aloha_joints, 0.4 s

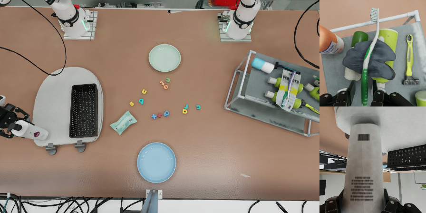R joints -19 40 -7 -97 82 104 46, 702 -585 159, 43 83 -35, -88 47 2, 64. L joints 6 -7 18 -130 11 130 -42, 486 757 271, 10 18 -98, 84 -54 -1, 33. Camera 882 21 1035, -33 0 -95, 0 100 1
[0.100, -0.119, 0.307, -2.264, 0.188, 2.273, -0.726, 0.37, -0.338, 0.696, -0.118, -1.687, 1.425, 1.807, 0.803, 0.72]

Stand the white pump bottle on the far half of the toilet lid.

[0.098, -0.119, 0.312, -2.277, 0.185, 2.295, -0.705, 0.00, -0.338, 0.723, -0.117, -1.660, 1.446, 1.809, 0.783, 1.00]
